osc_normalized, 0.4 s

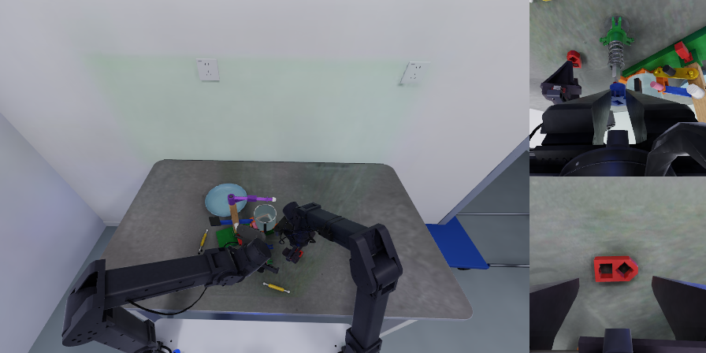R 312 -160 49, -1 0 -100, -81 58 0, 73. L 253 -17 146, 59 -28 -75, 43 90 0, 14. Camera -75 -39 849, 70 1 -71, 2 -100 0

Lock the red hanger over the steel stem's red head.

[0.000, 0.000, 0.000, 0.000, 0.000, 0.000, -0.66, 0.006, -0.001, 0.001, -0.002, -0.003, 0.004, 1.00]
